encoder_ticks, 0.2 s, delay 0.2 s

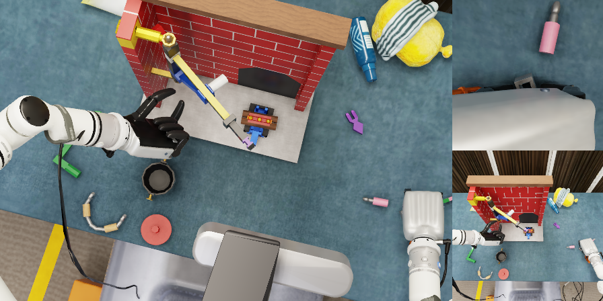R joints 40 -81 -19 -80 -48 67 -22, 379 -394 7, 1 0 -100, 98 20 1, 36, tips -13 72 129, -12 129 135, -17 90 80, -35 89 75, -54 94 72. L joints -77 -42 0 -87 -17 -42 -118, 460 131 293, 96 -26 -14, -24 -41 -88, 27, tips 20 71 129, 23 120 135, 24 86 78, 40 87 71, 58 93 65. Camera 195 -17 1360, 17 4 -98, 21 -98 0
2504,1123,1831,1143,1500,2810,1799,36,-13,72,129,-12,129,135,-17,90,80,-35,89,75,-54,94,72,1168,1568,2043,1059,1849,1569,705,27,20,71,129,23,120,135,24,86,78,40,87,71,58,93,65

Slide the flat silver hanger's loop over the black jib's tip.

2502,1117,1832,1149,1500,2811,1798,0,-13,77,128,-11,125,134,-17,90,80,-35,89,75,-54,94,72,1168,1568,2043,1059,1849,1569,705,34,20,71,129,23,120,135,24,86,78,40,87,71,58,93,65
